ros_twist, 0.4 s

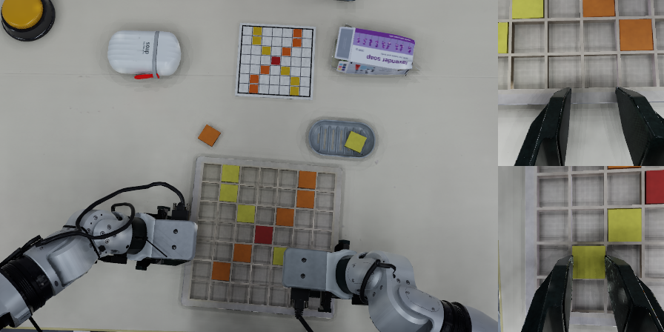R 133 -58 21, -3 53 -85, 99 -9 -9, 24. L 182 108 18, -7 -59 -80, -99 11 0, 34. Camera 141 3 864, 18 2 -98, -1 -100 -2

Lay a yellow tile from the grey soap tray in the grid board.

right_twist: {linear: {x: 0.001, y: -0.001, z: 0.001}, angular: {x: 0.01, y: 0.02, z: 0.00}}
right_gripper: {position: 0.014}
left_twist: {linear: {x: 0.000, y: 0.000, z: 0.000}, angular: {x: 0.00, y: 0.00, z: 0.00}}
left_gripper: {position: 0.034}
